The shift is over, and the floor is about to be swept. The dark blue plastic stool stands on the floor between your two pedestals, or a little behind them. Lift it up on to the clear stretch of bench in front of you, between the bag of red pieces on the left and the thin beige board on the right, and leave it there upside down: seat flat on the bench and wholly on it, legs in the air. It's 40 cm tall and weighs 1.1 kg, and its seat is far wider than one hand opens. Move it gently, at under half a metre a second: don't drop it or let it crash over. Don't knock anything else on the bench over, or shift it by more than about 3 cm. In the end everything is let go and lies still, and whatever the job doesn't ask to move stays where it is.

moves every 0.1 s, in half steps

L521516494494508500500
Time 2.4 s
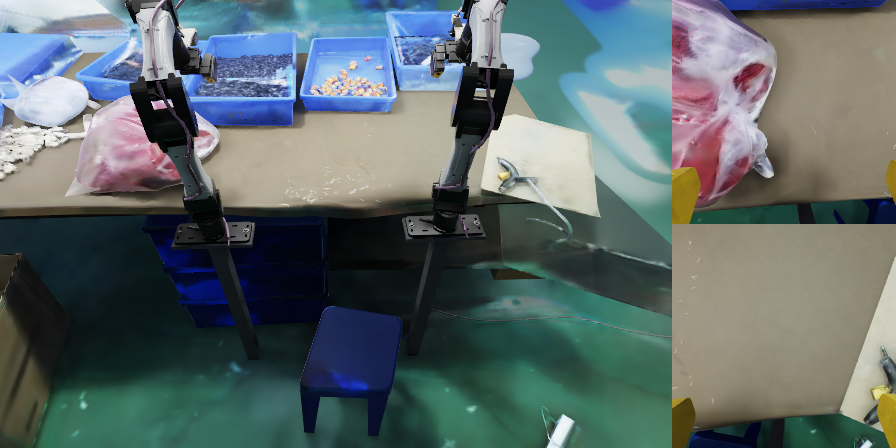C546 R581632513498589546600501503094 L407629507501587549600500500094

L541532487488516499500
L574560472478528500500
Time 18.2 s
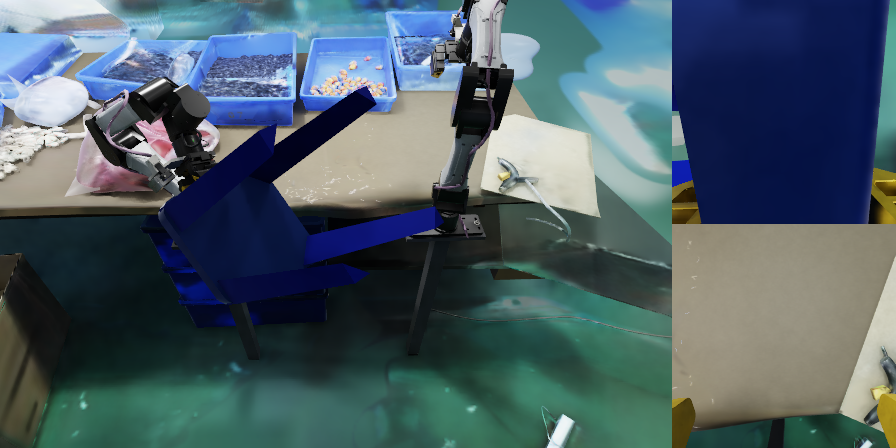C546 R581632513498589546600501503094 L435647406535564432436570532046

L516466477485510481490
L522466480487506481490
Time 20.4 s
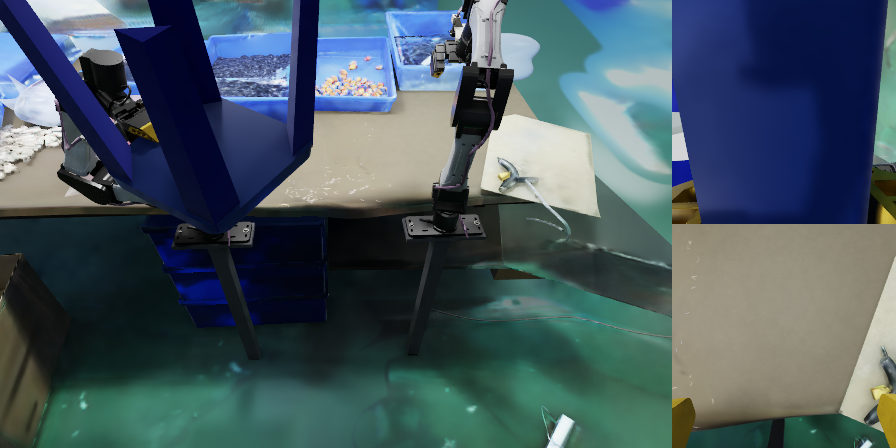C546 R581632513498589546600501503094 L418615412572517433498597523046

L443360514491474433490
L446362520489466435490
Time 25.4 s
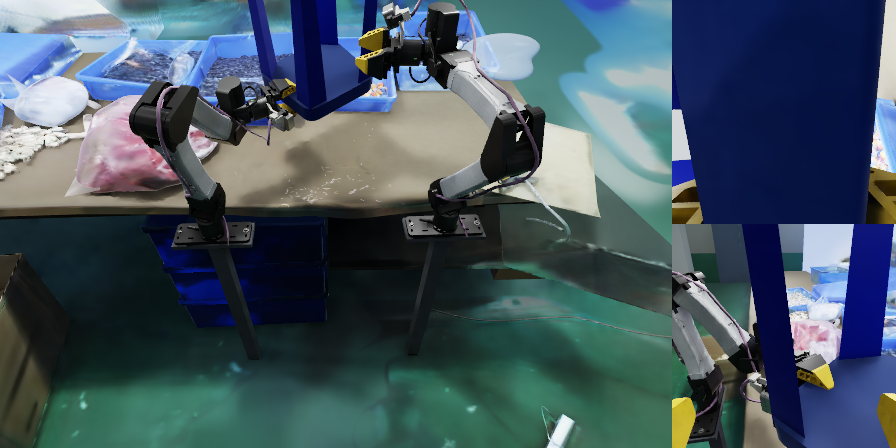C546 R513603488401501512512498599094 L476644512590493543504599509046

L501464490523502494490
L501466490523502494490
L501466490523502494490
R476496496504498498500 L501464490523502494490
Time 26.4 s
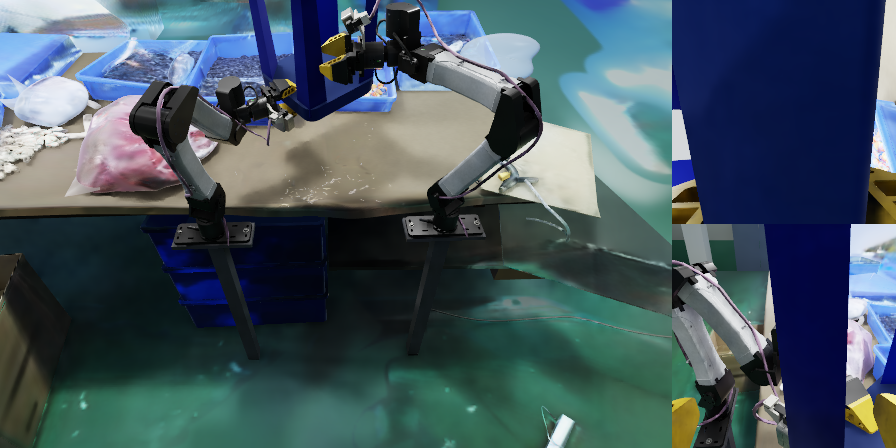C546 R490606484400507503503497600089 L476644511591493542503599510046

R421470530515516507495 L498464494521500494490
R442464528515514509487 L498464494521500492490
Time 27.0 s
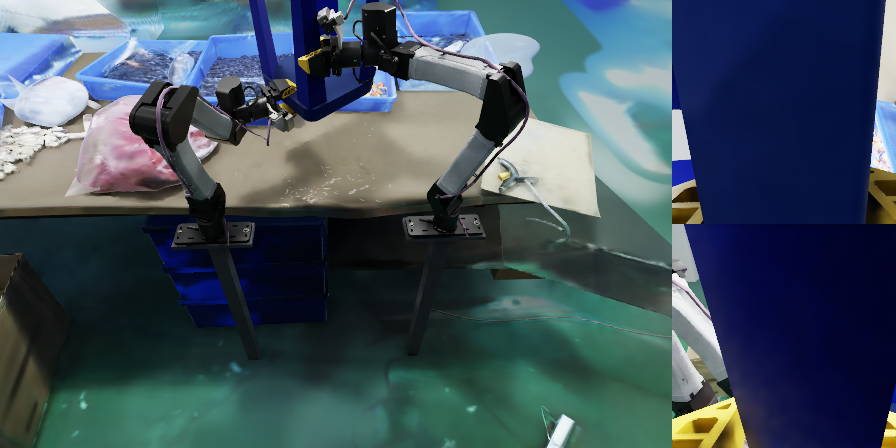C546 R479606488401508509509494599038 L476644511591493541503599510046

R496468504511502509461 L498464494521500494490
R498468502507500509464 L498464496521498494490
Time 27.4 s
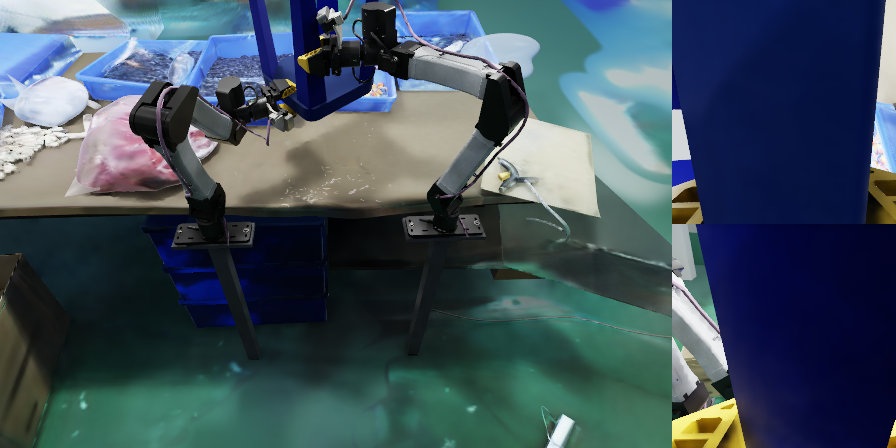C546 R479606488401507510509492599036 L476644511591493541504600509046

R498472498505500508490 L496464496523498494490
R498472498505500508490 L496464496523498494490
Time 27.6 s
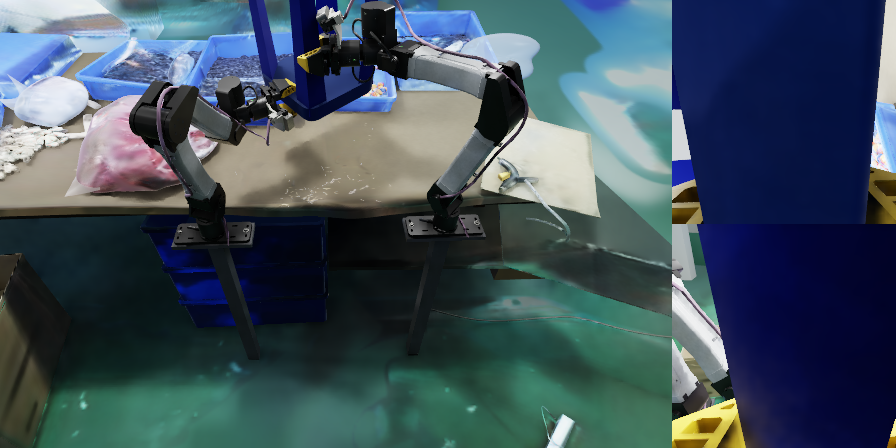C546 R479606488401507510509492599036 L476643511591493541504600509046

R500474498505500508490 L496464496525498494490
R500474496505500508490 L496464496525498494490
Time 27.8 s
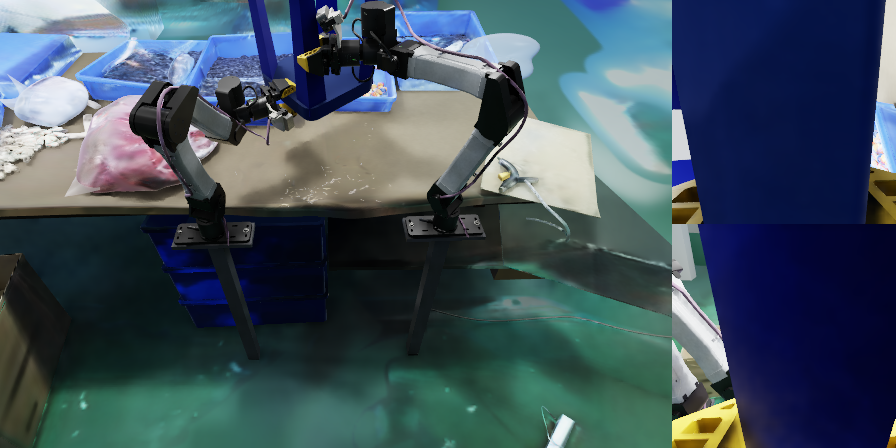C546 R479605488401507510509492599036 L476643511591492541504600509046

R500476496505500508490 L496466496525498494490
R500476496505500508490 L496466496524498496490
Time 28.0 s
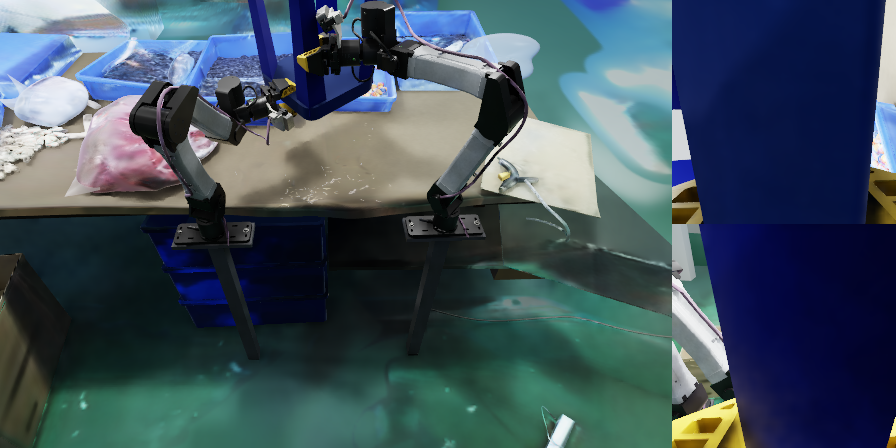C546 R479605488401507510510492599036 L476643511591492541505599509046

R502478496506500506490 L496466496524498496490
R502480498504500506490 L498466494524498496490
R502480498504498506490 L498468494522498496490
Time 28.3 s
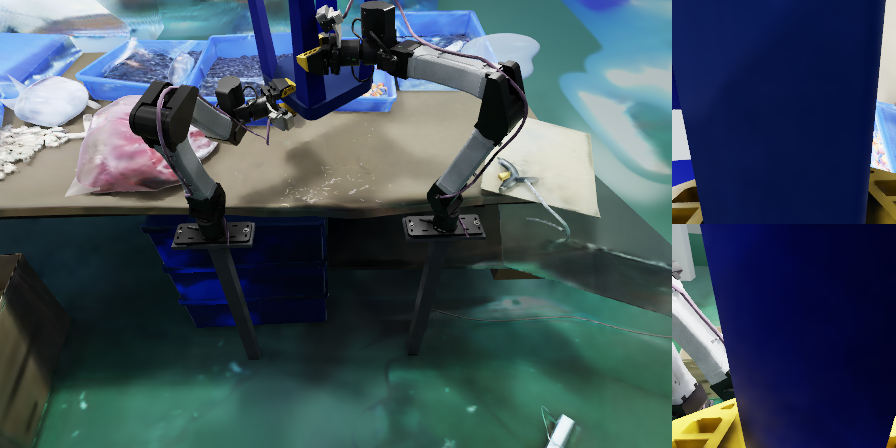C546 R479605488401507510510491599036 L476643511591492541505599509046

R502456496523500514490 L500508498498500500540
R502434496542500523490 L502548500473504506540
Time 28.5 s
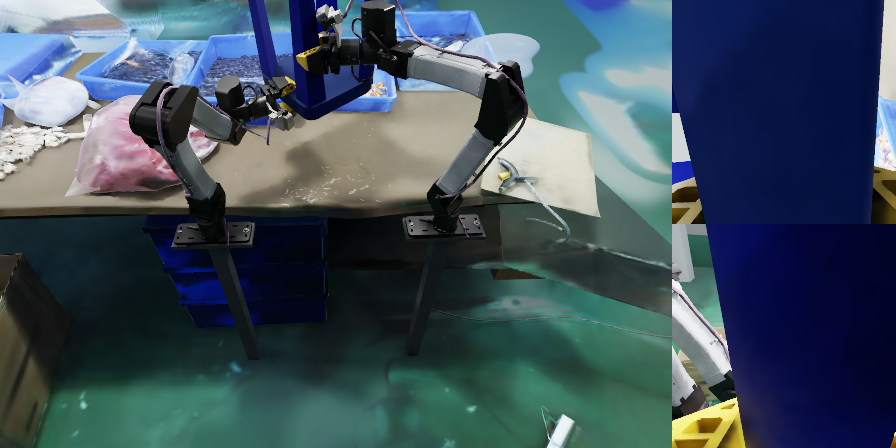C546 R478605489401506512511493599036 L476641511590489541504599516068

R504428494550500524490 L502564498463504505540
R507422487564496525490 L504600498437506507511
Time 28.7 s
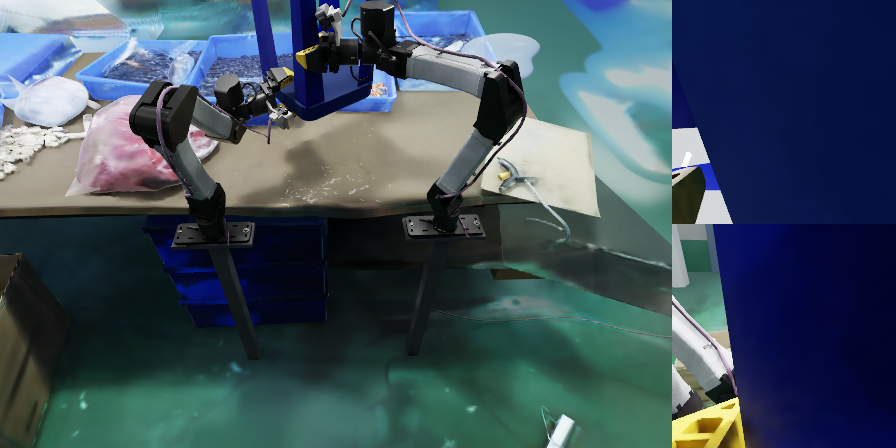C546 R478605490401506514513495599036 L476639512590488541503597523091

R508428481558494523490 L506600496438506503506
R508432481553492520490 L504598496440506501500
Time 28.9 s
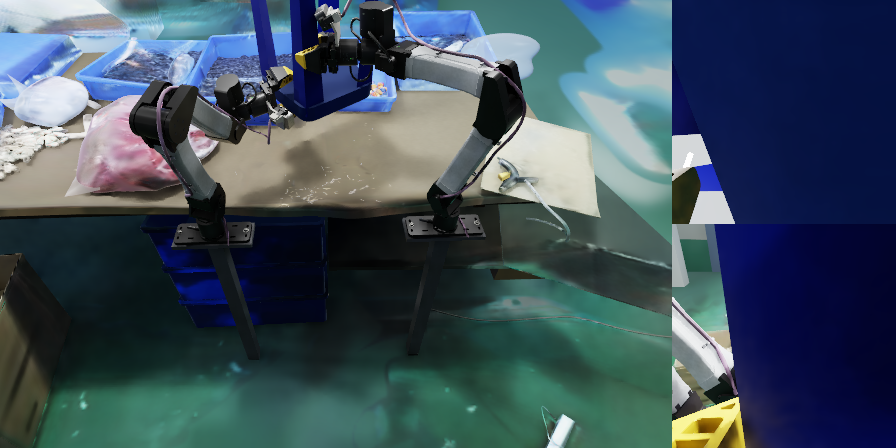C546 R478605491401506514513495599036 L476639512590488542502597524094

R510444479543492515490 L504592498448506500500
R510458481531492510490 L502584498454506498500
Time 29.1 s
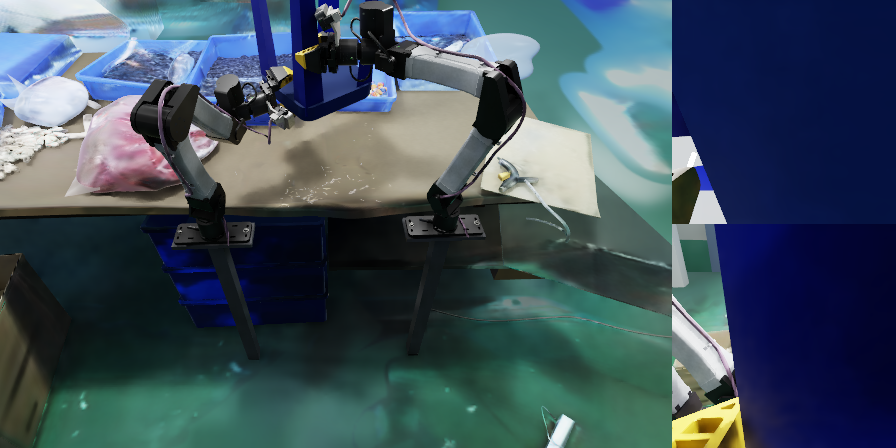C546 R478605491401505514514495599036 L476639512590486541503597526094

R510472481520492506490 L500572496460504497500
R508484479510490503490 L498562494464504497500
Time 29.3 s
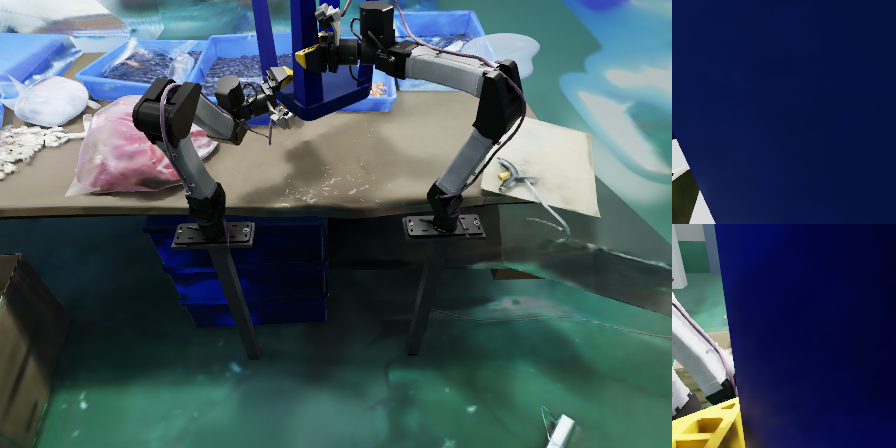C546 R478605491401505515515496599036 L476639512590485541503596528094

R508484477512490501490 L499562492460504497500
R508486477514488501490 L498562496458504497500
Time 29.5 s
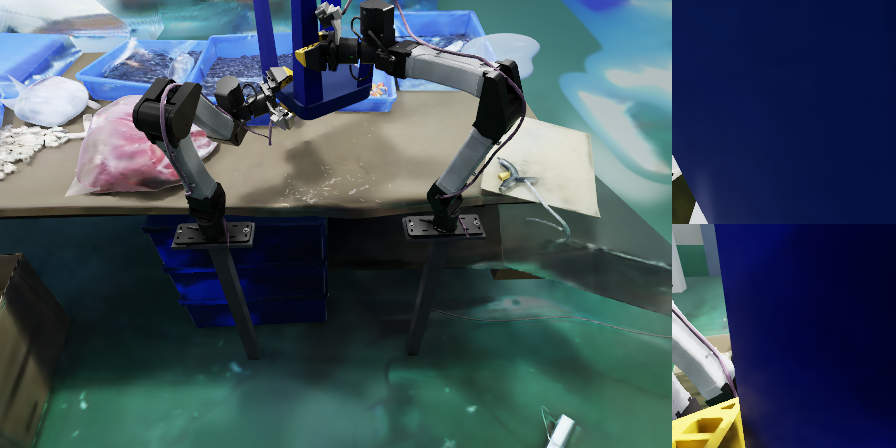C546 R478604492401504516516498599036 L476639512590484541504596529094

R506490474516488499490 L500564496456504499500
R506492472516486499490 L500566496456504499500
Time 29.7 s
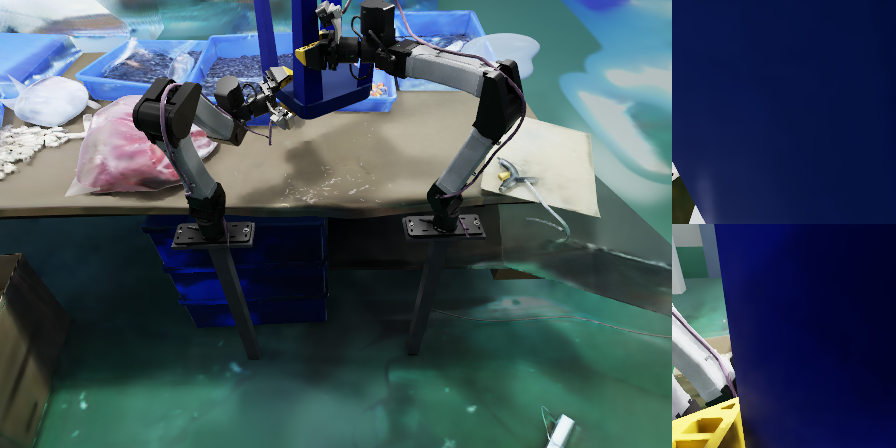C546 R478603492401504516516498599036 L476639512590484540504595530094

R506494472516486497490 L500568496454504498500
R506494472518486497490 L500568498454504498500
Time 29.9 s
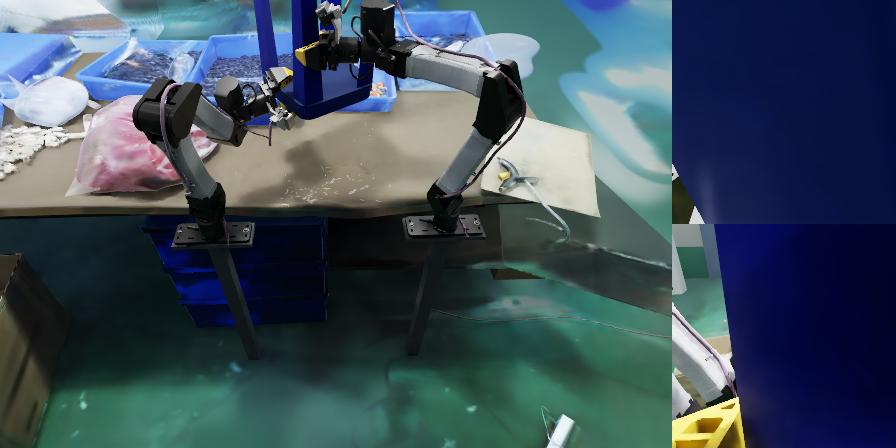C546 R478604491401505515515499599036 L476639511590484540504595530094

R506494472518488497490 L500564500454504498500
R506490476518490499490 L500558502456504499500
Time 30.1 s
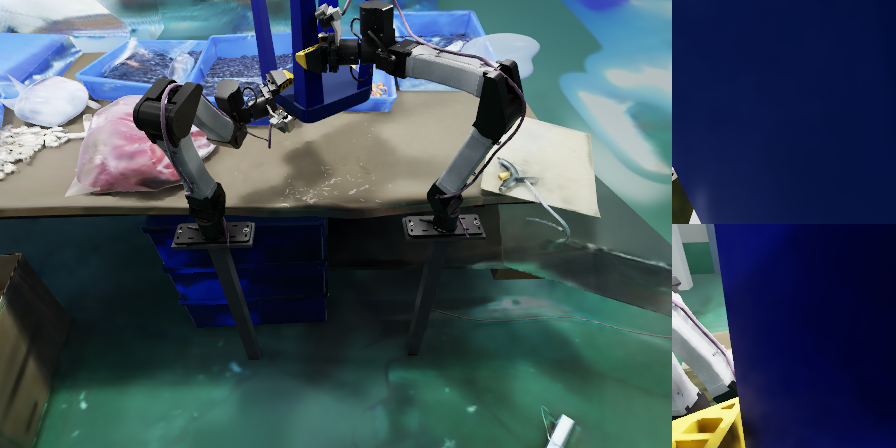C546 R478606490401507512512500599036 L476641511591485540504597526094

R507482483522494504490 L502548504462502499500
R507476488524496506490 L502538504468502500500
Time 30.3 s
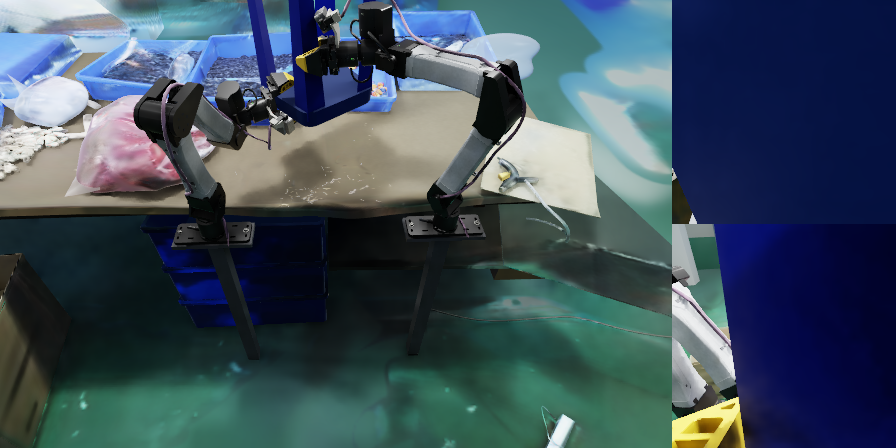C546 R478607489401509509509501600036 L476643511591487540505598521094

R506470494523500510490 L502530504474502500500
R508466499523502510490 L500528504478500500500
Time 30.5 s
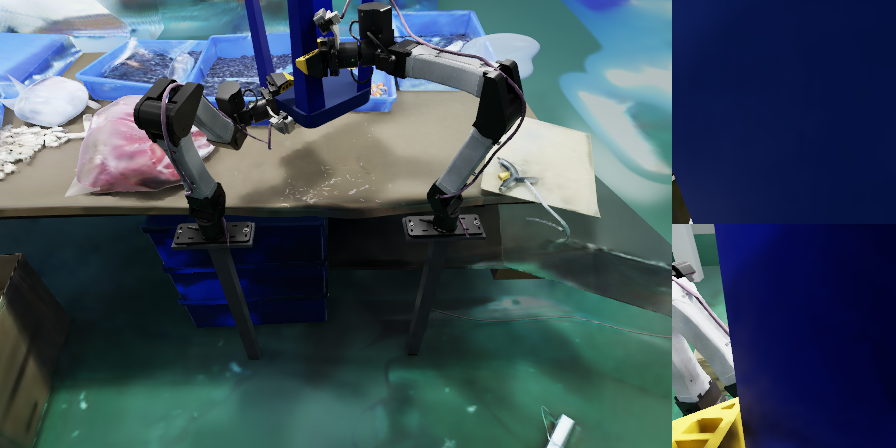C546 R478608488401510507508500600036 L476644511590487541506598518094

R508464503521504512490 L502524500484502501500
R508464507521506512490 L502524498488502503500
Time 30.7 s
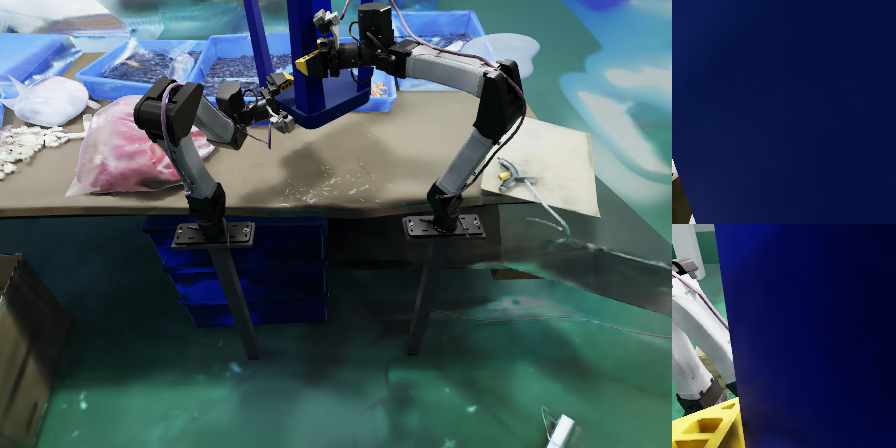C546 R478608487401511507507500600036 L476644512590488542506599516094

R508462507519506514490 L502522498490502503500
R505460510519506514490 L502520496492504503500
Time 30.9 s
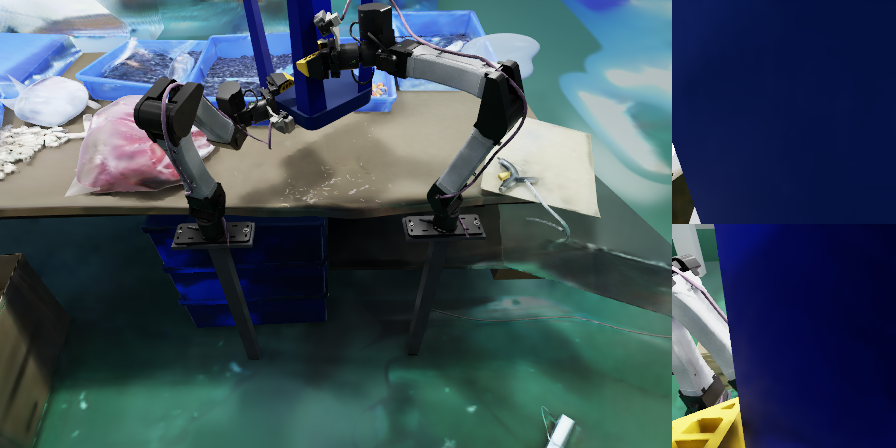C546 R478609486401512506506500600036 L476644512590489542506599514094

R503458512519506515490 L502518496494504504500
R501456514521506516490 L502514494496504502500
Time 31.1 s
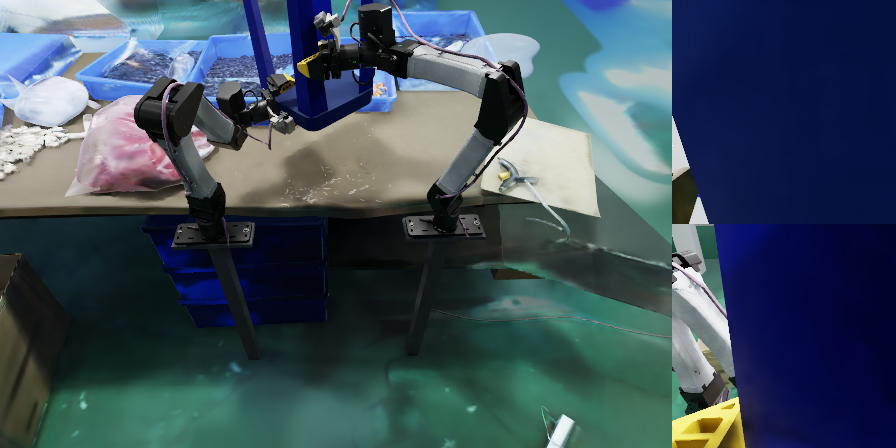C546 R479609486401513506506499600036 L476646512590490543505599512094

R501454512519506517490 L502510494
R501452512519506519490 L502504494
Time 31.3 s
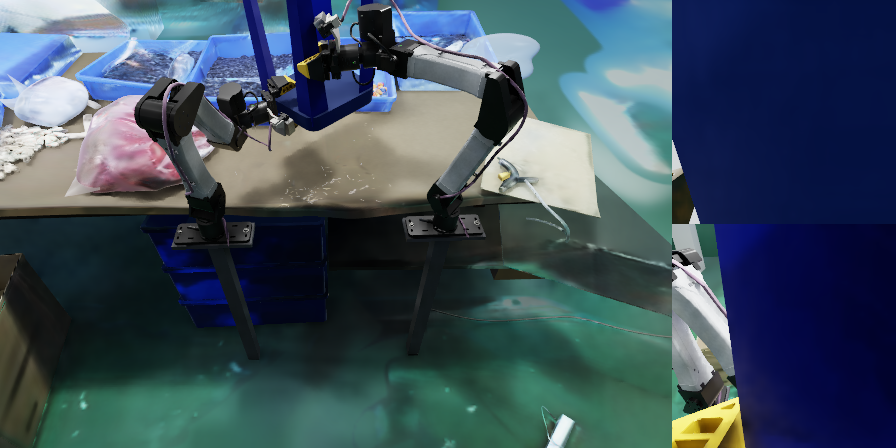C546 R479609486401513507506498600036 L476647512590491542505599511094

R499452510517504519490 L502498496
R499452508517502519490 L502496496
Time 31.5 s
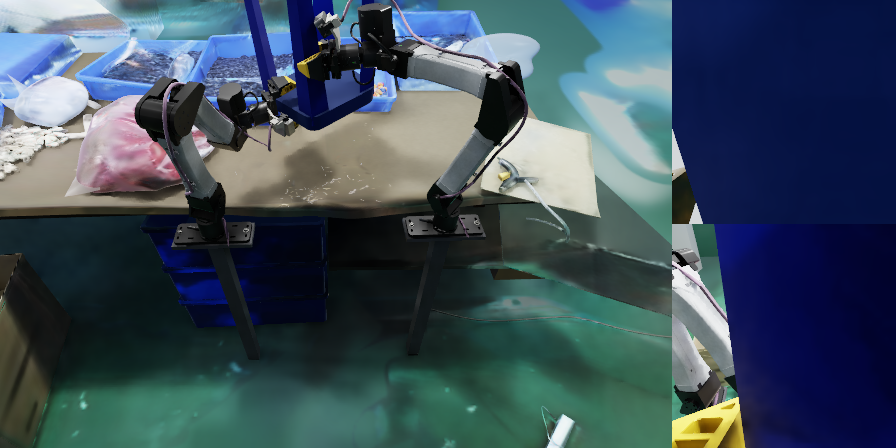C546 R479609487401513508508498600036 L476647511591491541505599511094

R498452504515502519490 L500496498
R496452502515500519490 L500496500
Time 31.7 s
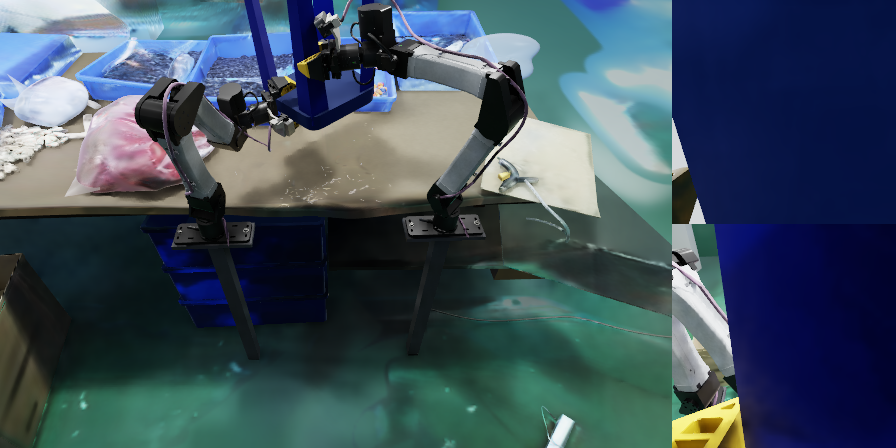C546 R479609487401513508508498600036 L476647511591491541505599511094

R498452502515500519490 L500496500
R498452502515500519490 L500496500
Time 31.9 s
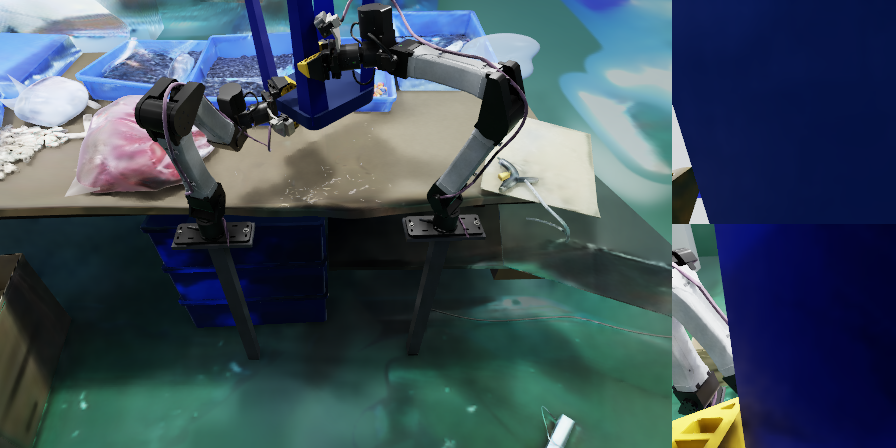C546 R479609487401513508508498600036 L476647511591491541505599511094

R498452502515500519490 L500496500
R496452502515500519490
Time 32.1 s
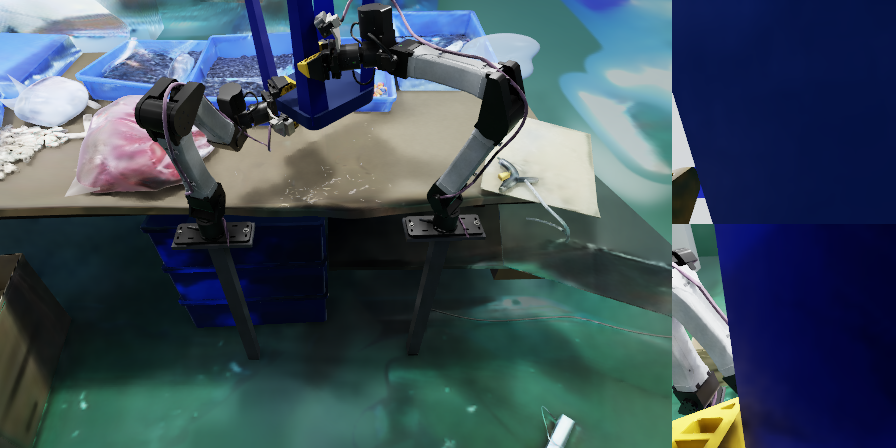C546 R479609487401513508508498600036 L476647511591491541505599511094

R498452502515500519490
R498452502515500519490
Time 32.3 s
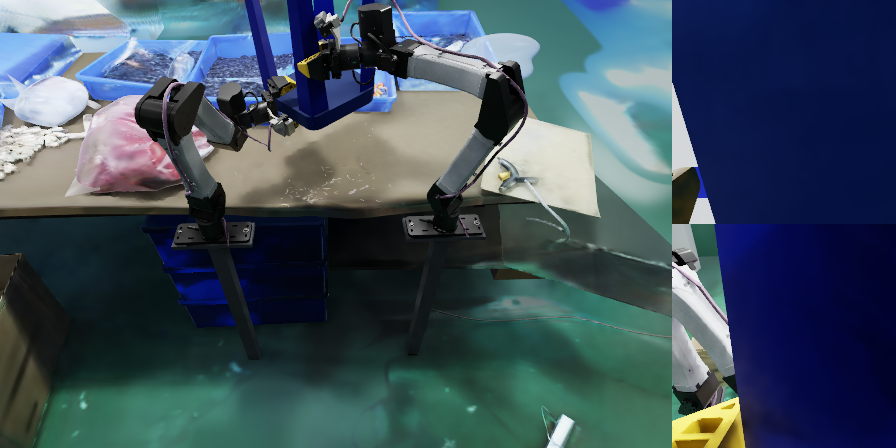C546 R479609487401513508508498600036 L476647511591490541505599512094

R498452502515500519490
R498452502515500519490
R496452502515500519490 L471504488
R498452502515500519490 L442506473
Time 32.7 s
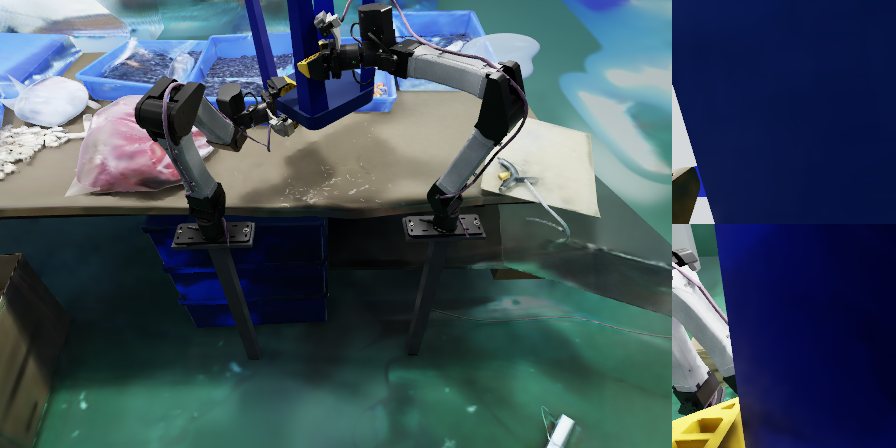C546 R479609487401513508508498600036 L474648511590491542505599510094

R498454502515500519490 L411508457
R498454504515500519490 L400498444
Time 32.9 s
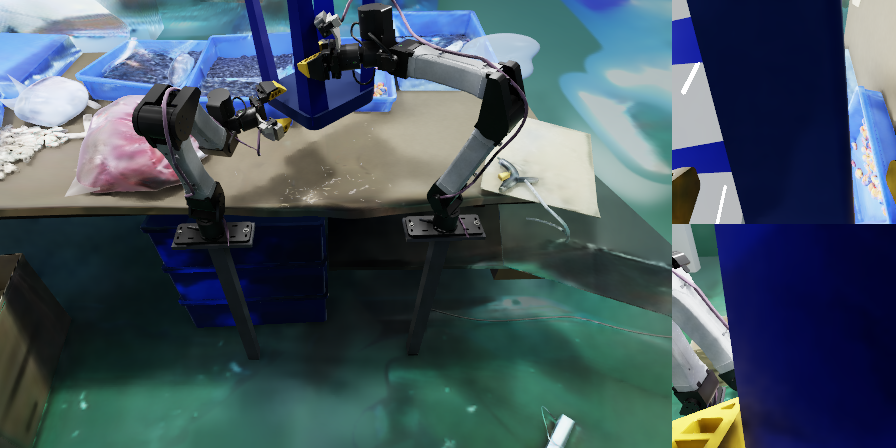C546 R479609487401513508508497600036 L465649509589491545505599509094

R502476506517500519490 L416474443506508500500
R505500510516500521490 L436460445504512500500
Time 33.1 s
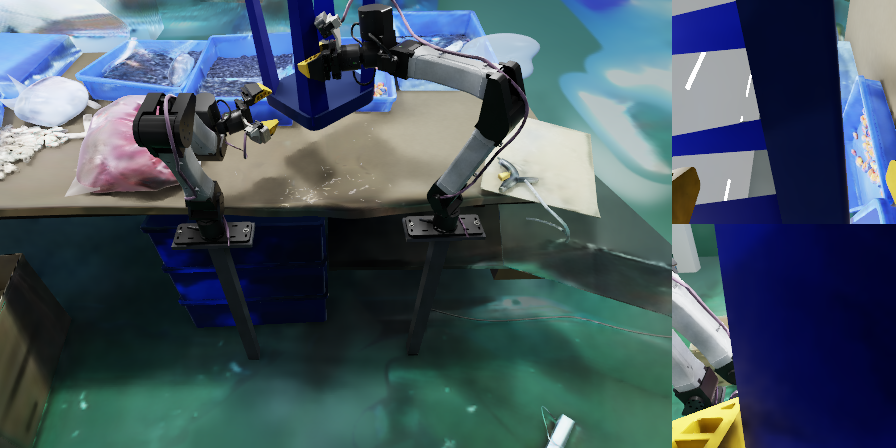C546 R479610487401513508508498600036 L457647506588490546505599512094

R511538515516500523490 L469462458502514500500
R512560523518500525490 L490486471496512502500
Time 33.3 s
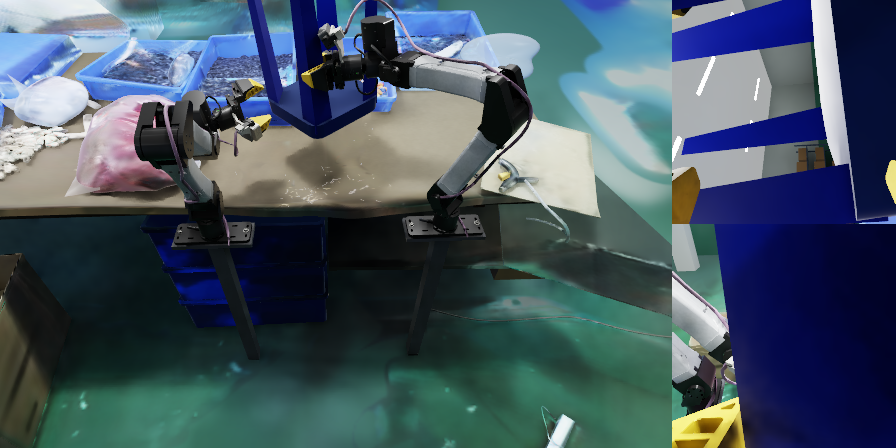C546 R481619487401514509509499600036 L454643502589488544505599515094

R514566527520498528490 L503504486492510501500
R514556525522498530490 L502506494492506501500
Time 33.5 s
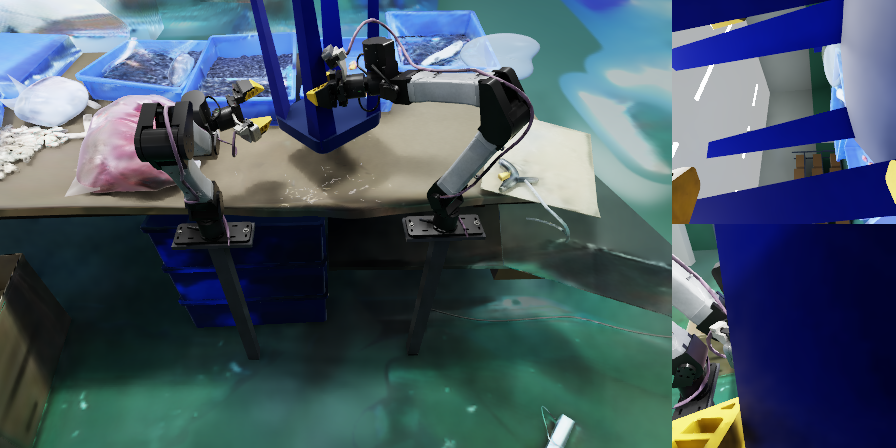C546 R484632490402517510511502599036 L455644501590489542505599514094

R512540523525496534490 L500502498494502500500
R508530521531494539490
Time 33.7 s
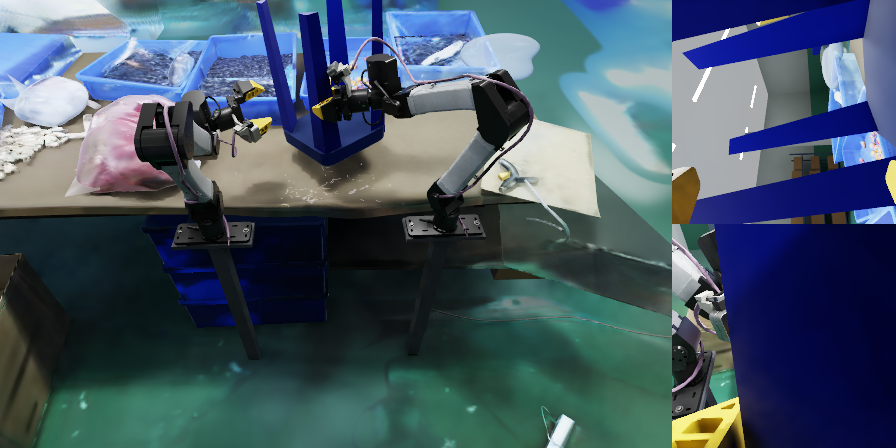C546 R486642491402517511512504599036 L455644501591490541505599512094

R503518518535492541490
R503514518535492539490
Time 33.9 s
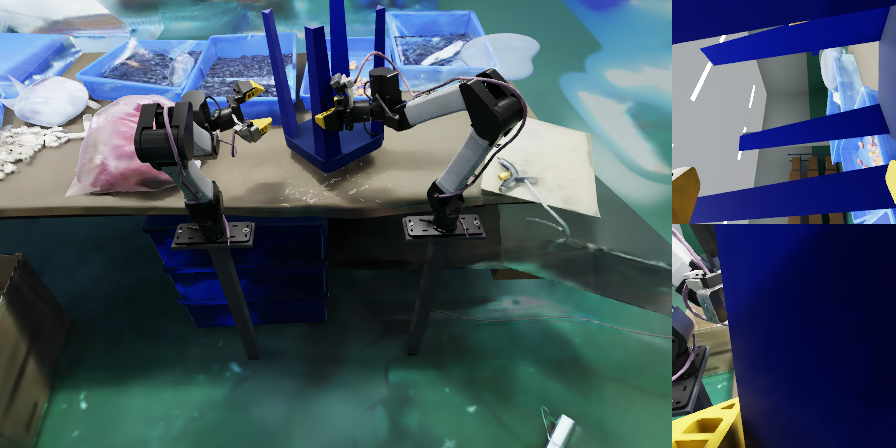C546 R487649493402514511512503599036 L455644501591490541506599511094

R499502510533494535490
R496492504532494533490
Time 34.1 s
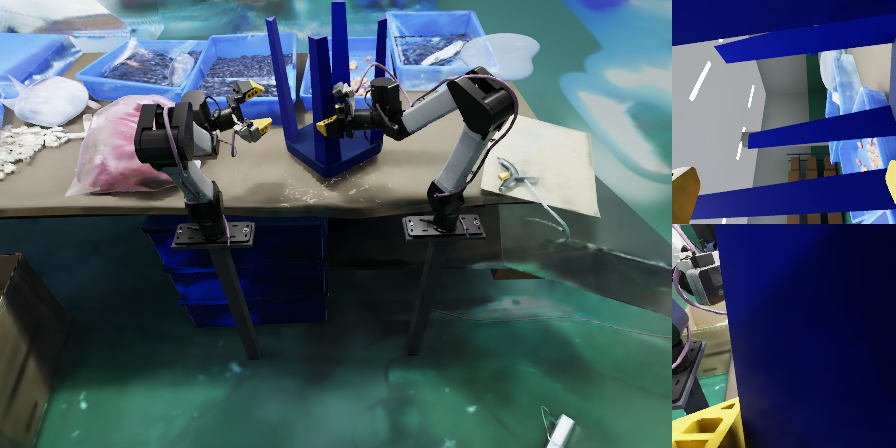C546 R488655494401512512512503599036 L455644501591490541506599511094

R494482500530494528490
R494480498528494526490
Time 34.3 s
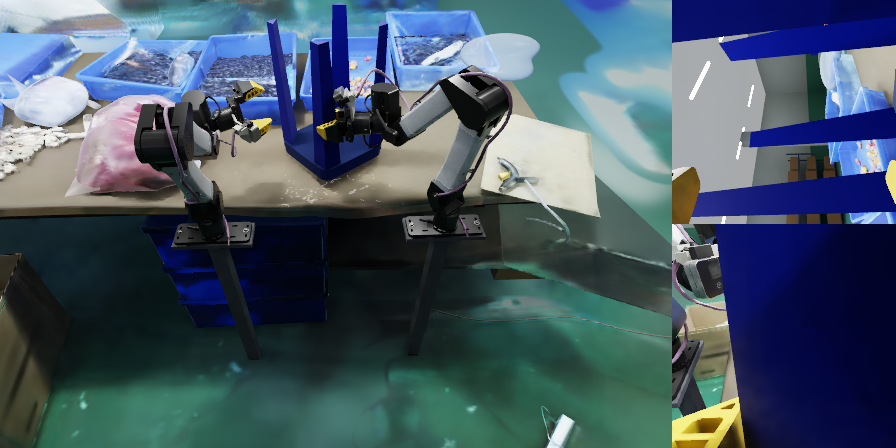C546 R487657494401510511512501599036 L455645501591490541506599511094

R494490498521494520490
R496504498515494513490
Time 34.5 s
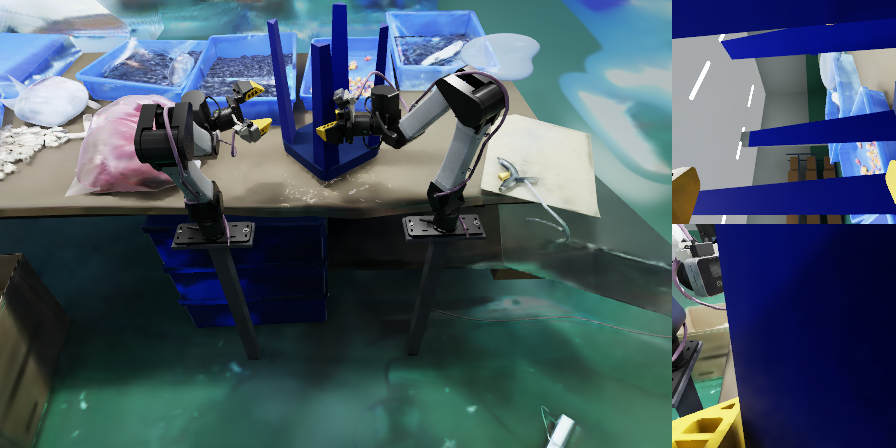C546 R487658494401508511511500599036 L455645501591490541506599511094

R496526498504496504490
R498544496496496498490
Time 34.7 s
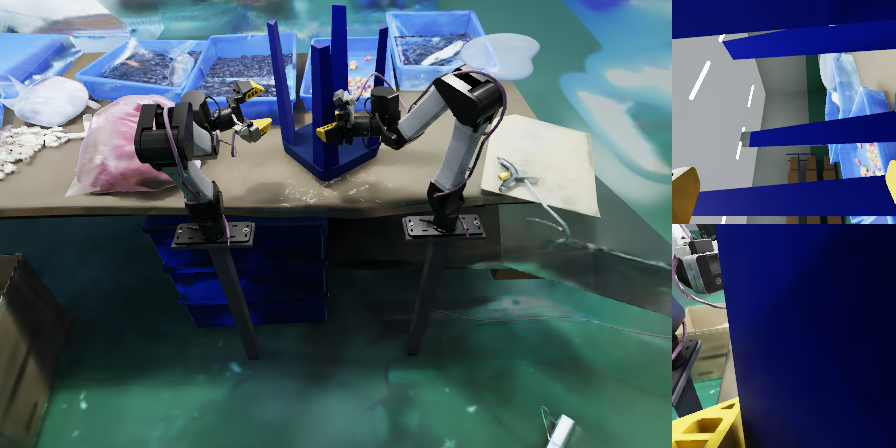C546 R487658494401508511511500599036 L455645501591490541506599511094

R503572492483496489490
R505598488472496478490
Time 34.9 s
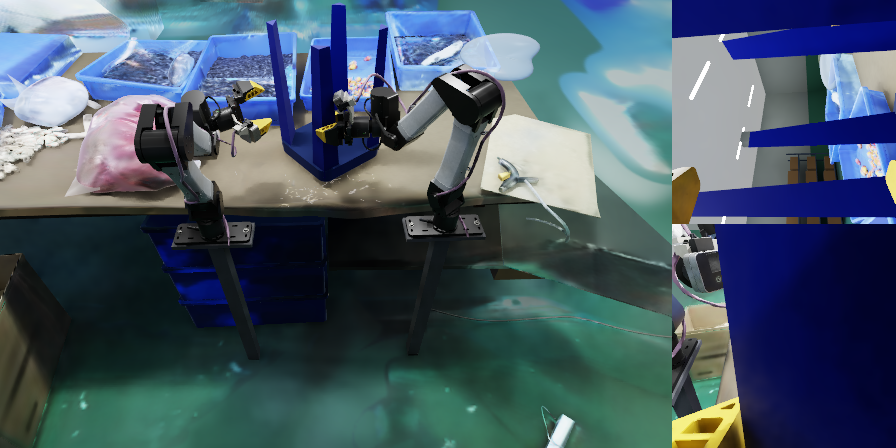C546 R487659494401508511511498599036 L455644501591490541506599511094

R505590488473496480490
R505580490475498484490
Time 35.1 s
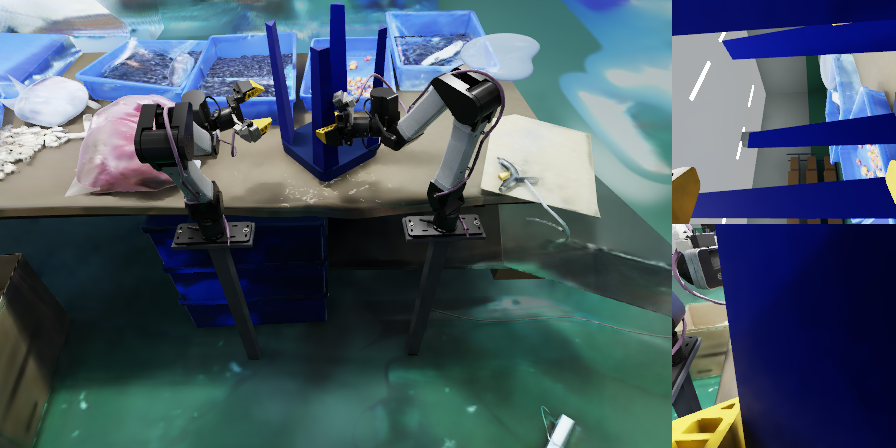C546 R487659494401508510510498599036 L455644501591490541506599511094

R502548494488498495490
R500518498500498506490
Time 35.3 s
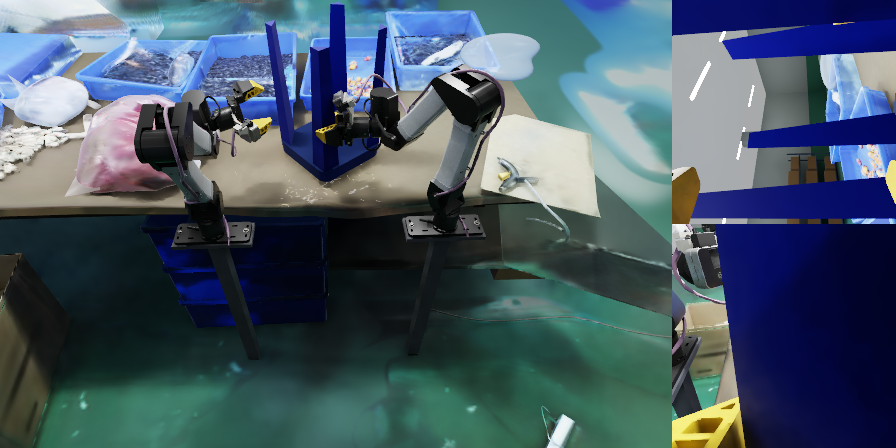C546 R487659494401508510510497599036 L455644501591490541506599511094

R500520498500498506490
R500520498500498506490
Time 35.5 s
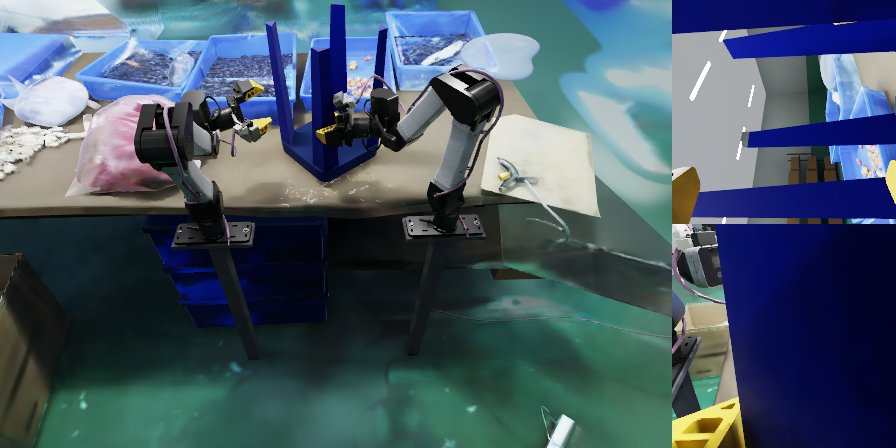C546 R487660494401508510510497599036 L455644501591490541506599511094

R500518498
R500518496
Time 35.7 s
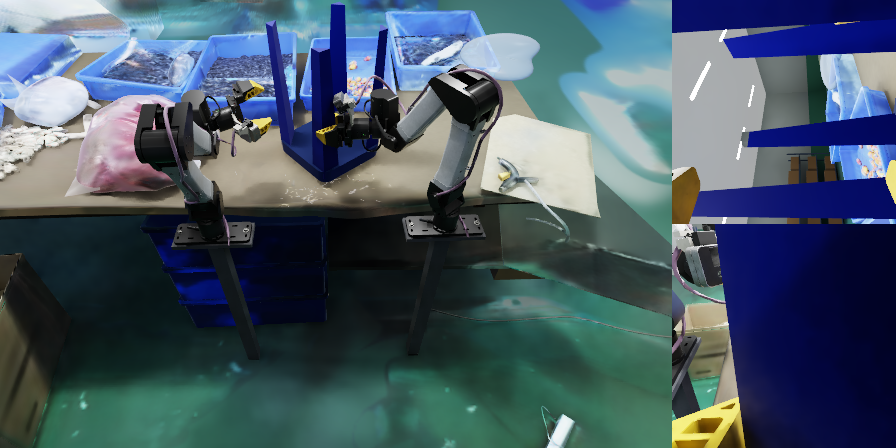C546 R487660494401507510510497599036 L455644501591490541506599511094

R500516498
R500516498
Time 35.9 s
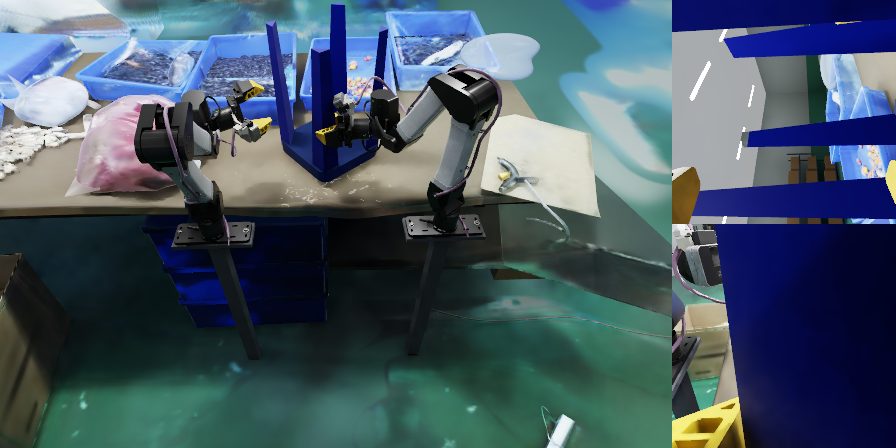C546 R487660494401507510510496599036 L455644501591490541506599511094

R500514498
R502512496
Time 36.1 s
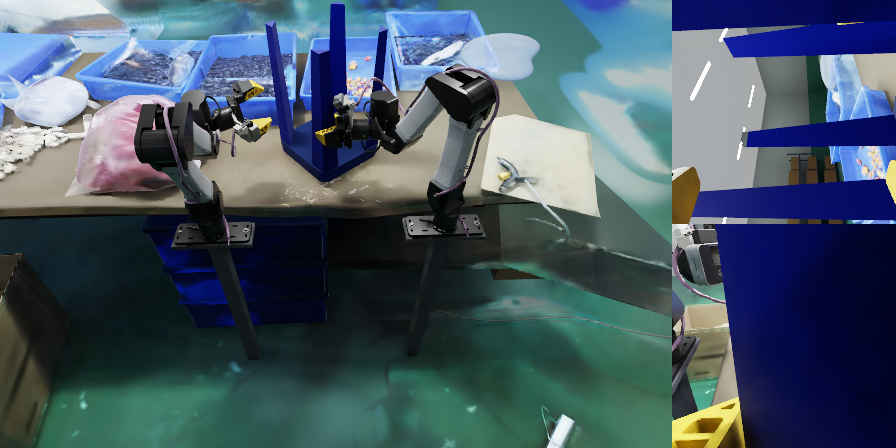C546 R487660494401506510510495599036 L455644501591490541506599511094

R502510496
R502508498
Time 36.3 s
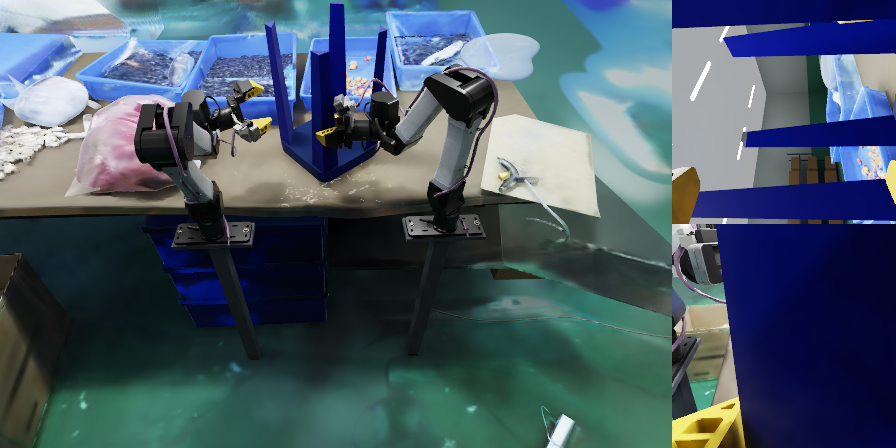C546 R487661494401505509509495599036 L455644501591490541506599511094

R502506498494500500490
R502506500494500500490
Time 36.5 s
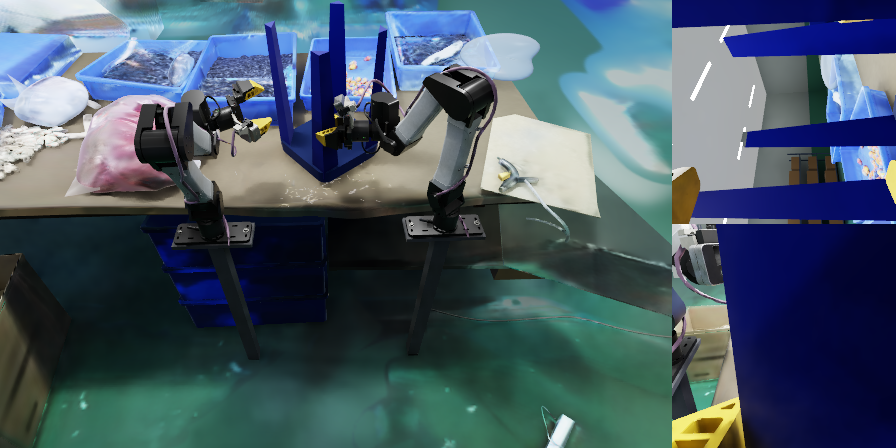C546 R487661494401504509509495599036 L455644501591490541506599511094

R502506500494500500490
R502506500494500500490
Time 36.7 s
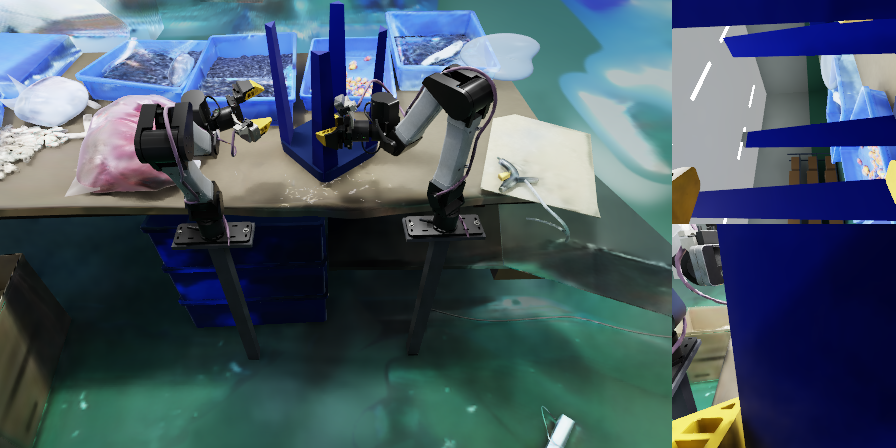C546 R487661494401504509509495599036 L455644501591490541506599511094

R500506498494500498490
R500506498494500498490
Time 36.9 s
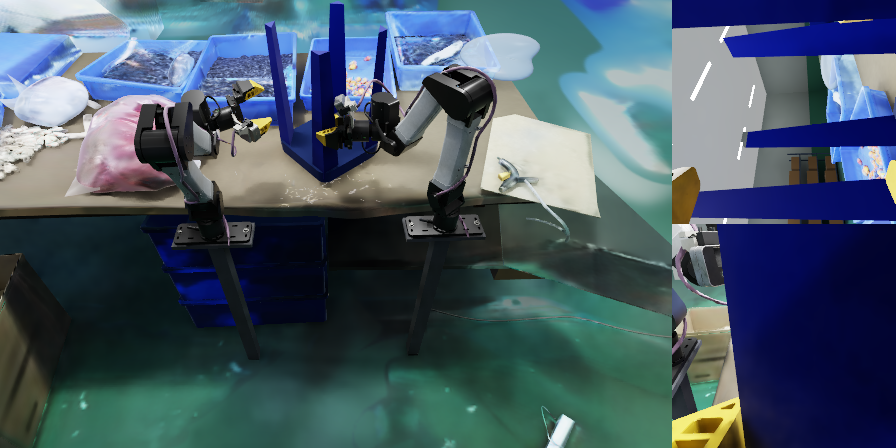C546 R487661494400504509509495599036 L455644501591490541506599511094

R500506498494500498490
R500506498494500498490
R500506500498500500514
R500504500500500500506
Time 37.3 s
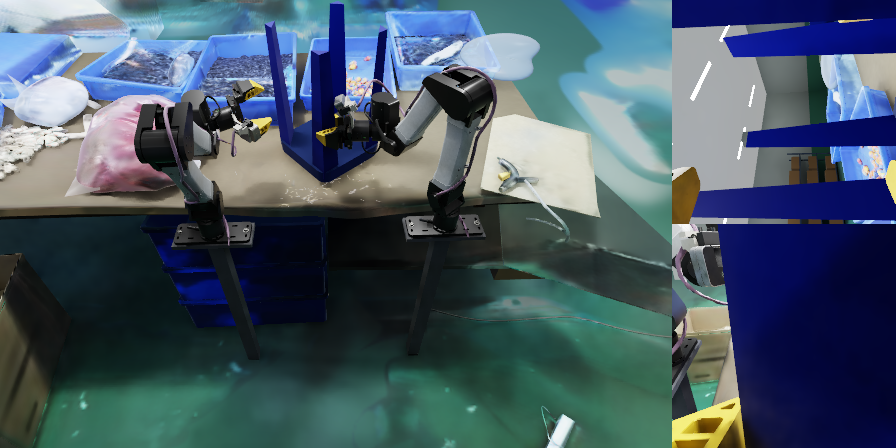C546 R487659494400501510509492599040 L455644501591490541506599511094

R502502500500500500540
R504524498487500491540
